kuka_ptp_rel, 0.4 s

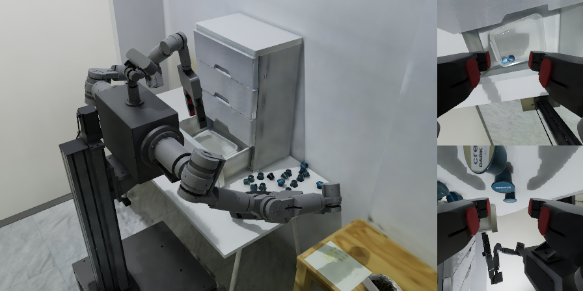R joints 151 -76 68 17 85 -107 -114, 353 -203 44, -29 86 -42, -95 -32 1, 106. L joints -163 -81 144 -103 -67 124 -67, 446 274 226, 17 0 -99, -25 -97 -4, 106. Camera -550 -1267 1316, 49 67 -56, 81 -59 0

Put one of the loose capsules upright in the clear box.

R: PTP_REL {A1 0.60, A2 -1.47, A3 -0.05, A4 -3.64, A5 -0.95, A6 1.11, A7 -2.48}
R: GRIP(101.0)
L: PTP_REL {A1 0.30, A2 -9.04, A3 2.41, A4 4.75, A5 7.11, A6 -0.83, A7 -11.10}
